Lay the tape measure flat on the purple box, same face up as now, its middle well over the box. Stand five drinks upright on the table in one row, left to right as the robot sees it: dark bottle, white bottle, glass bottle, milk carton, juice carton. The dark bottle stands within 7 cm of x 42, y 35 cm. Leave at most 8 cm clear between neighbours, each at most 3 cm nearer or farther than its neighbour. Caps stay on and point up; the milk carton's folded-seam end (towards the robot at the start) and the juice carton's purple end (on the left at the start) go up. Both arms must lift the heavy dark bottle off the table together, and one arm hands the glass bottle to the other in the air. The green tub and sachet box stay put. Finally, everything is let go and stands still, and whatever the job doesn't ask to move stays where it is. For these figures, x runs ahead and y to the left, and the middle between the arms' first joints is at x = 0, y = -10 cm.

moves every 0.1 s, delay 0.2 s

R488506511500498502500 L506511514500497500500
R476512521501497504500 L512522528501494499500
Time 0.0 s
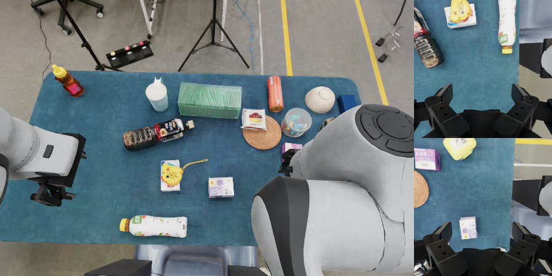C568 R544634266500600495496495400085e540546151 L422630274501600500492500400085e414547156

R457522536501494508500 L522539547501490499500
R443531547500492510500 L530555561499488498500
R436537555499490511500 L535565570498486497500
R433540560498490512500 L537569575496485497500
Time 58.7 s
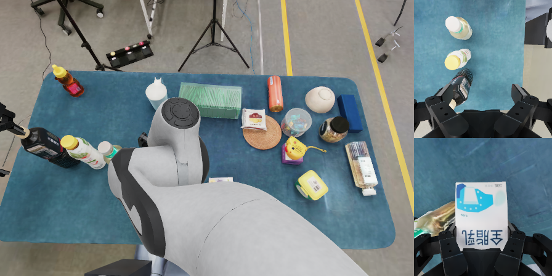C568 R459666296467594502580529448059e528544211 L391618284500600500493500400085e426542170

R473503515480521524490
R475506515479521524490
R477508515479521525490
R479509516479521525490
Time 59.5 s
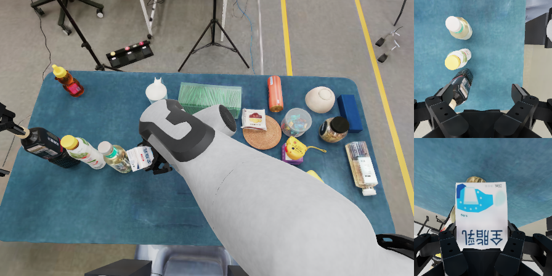C568 R448668296425566493530524408059e529548222 L391618284500600500493500400085e426542170

R490520514482521524490
R492525513483520523490
R494533511489514517490
R495538510494509511490
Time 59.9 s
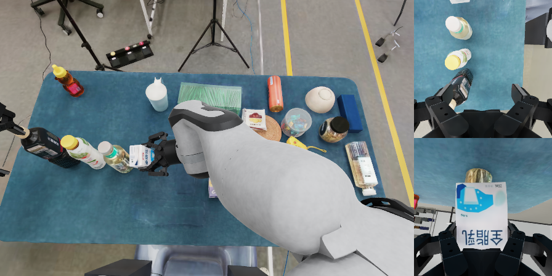C568 R445673298411546501503508400059e531553231 L391618284500600500493500400085e426542170

R494527511498505507490
R492513514500503506490
R492501516501502505490
R493494517502502505490
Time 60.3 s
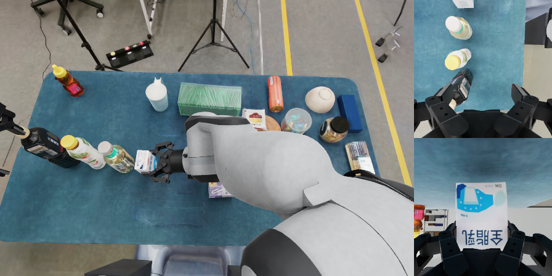C568 R446684296408539504495499400059e532560239 L391618284500600500493500400085e426542170

R494493515502502504490
R495494513502502504490
R495495512501502504490
R495496511501502504490
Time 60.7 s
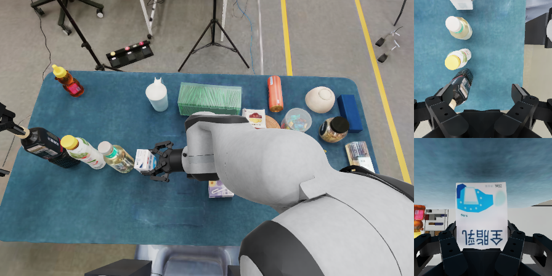C568 R445684298408538505495499400059e532561241 L391618284500600500493500400085e426542170

R495496511501502504490
R495496511501502504490
R495496511501502504490
R495496511501502504490
R496497511501502504490
R497499508501501503490
R499501505
R499502502
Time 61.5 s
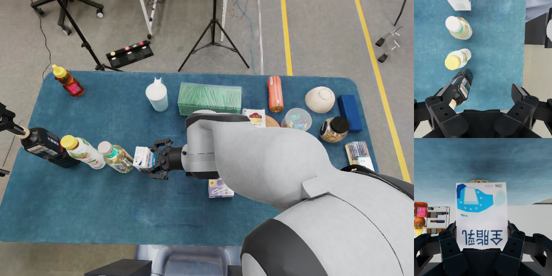C568 R444683300407536506493500400059e533562241 L391618284500600500493500400085e426542170

R499502501
R498501501
R498501501
hold
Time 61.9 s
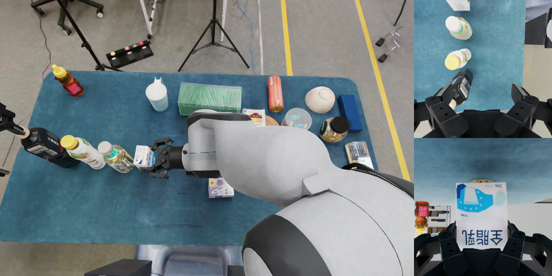C568 R444683301407535506493500400059e533562242 L391618284500600500493500400085e426542170

hold
hold
hold
hold
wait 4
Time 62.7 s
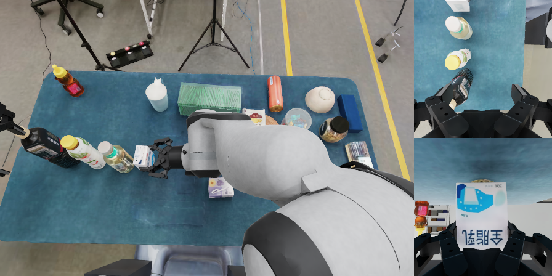C568 R444684301406534506493500400059e534563243 L391618284500600500493500400085e426542170

hold
R499506501
R498513502500501499490
R498520502
R498525502
R499526502
R499525503
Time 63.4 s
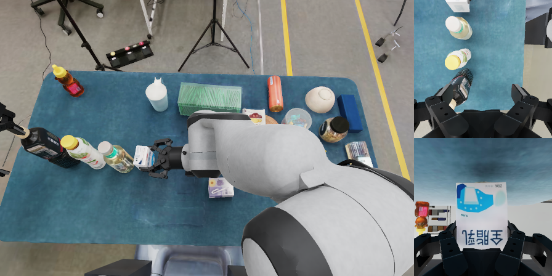C568 R444686301406534507493500400059e534565244 L391618284500600500493500400085e426542170

R500521503
R501517504
R502513503
R502512503
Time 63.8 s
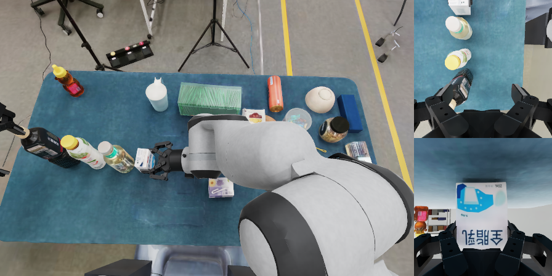C568 R443691301406533507493500400059e534569248 L391618285500600500493500400085e426542170

R502512502
R502512502
R503512502500500497527
R503512502500500497527
R503512502500500497527
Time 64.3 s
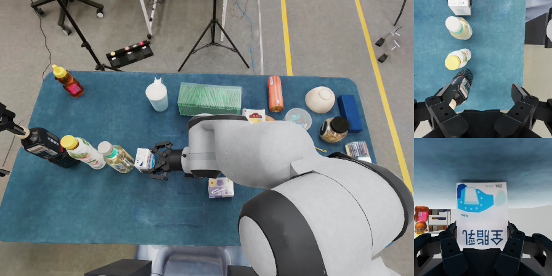C568 R443692301406533507492500400058e534570249 L391618285500600500493500400085e426542170

R502512501500500497520
R513499496500500497507
R523485492
R537472491
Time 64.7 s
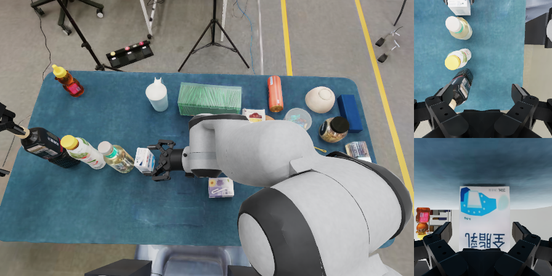C568 R443693302406533508492500400085e534570249 L391618285500600500493500400085e426542170

R549460488
R557449494499498494500
R560443500498497489500
R559438511498497480500
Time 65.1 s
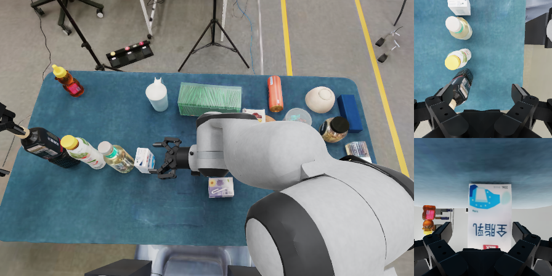C568 R451689304406534510490502400085e536566245 L391618285500600500493500400085e426542170

R557436519498497472500
R554444516498498465500
R552453511499498462500
R547467501500499461500
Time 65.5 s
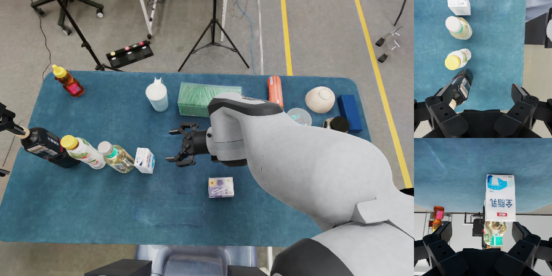C568 R468673311413549507493502400085e539554232 L391618285500600500493500400085e426542170

R544479494500499461500
R542491485500500462500
R541498478500500463500
R540503472500501464500
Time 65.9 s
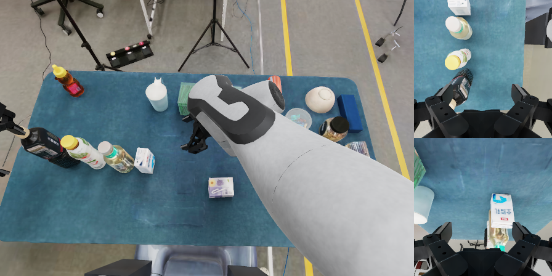C568 R481663315438578504497502400085e536546218 L391618285500600500493500400085e426542170

R540504469501501465500
R538506466502501466500
R537507464503501466500
R537510460503501465500
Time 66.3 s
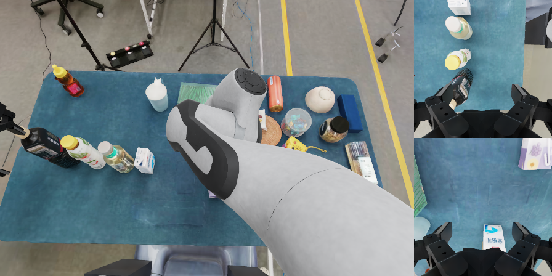C568 R490665309470595500500500400085e535543212 L391618285500600500493500400085e426542170

R536512456503500465500
R535515451503500464500
R535516449503500463500
R533520448504499464500
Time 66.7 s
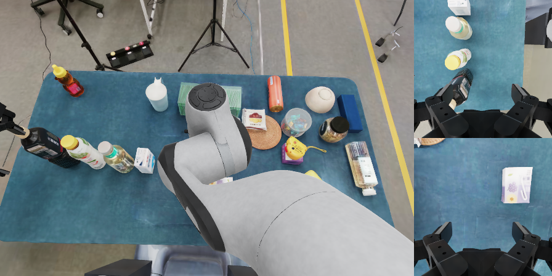C568 R499670299505600499502499400085e534542208 L391618285500600500493500400085e426542170

R530524450504499466500
R523533463504499475500
R517542476503500482500
R512546490503500490500
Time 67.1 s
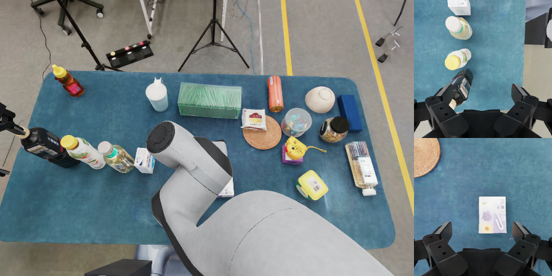C568 R507678284540592499503498400085e531543208 L391618285500600500493500400085e426542170

R510546498502501494500
R507532503503501497500
R504518506503500498500
R503505508504500498500
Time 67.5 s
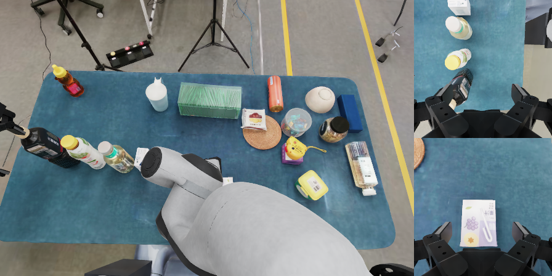C568 R509690278549587498503497400085e528546216 L391618285500600500493500400085e426542170

R502498508505500499500
R502496507506499499500
R503497506505499498500
R504497505505500498500
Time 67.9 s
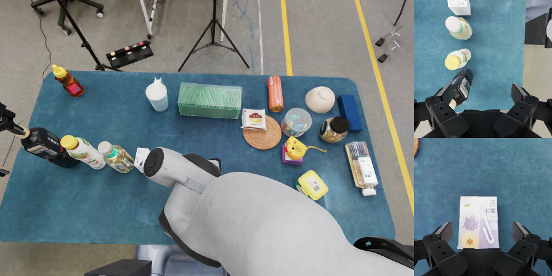C568 R509694278549587497502495400085e527548220 L391618285500600500493500400085e426542170

R504497504505500498500
R504497504505500498500
R504497504505500498500
R504497504505499498500
R504497504505499498500
R504497504505499498500
R504497504505500498500
R504497504505500499500
R503498503504500499500
R503498502503500499500
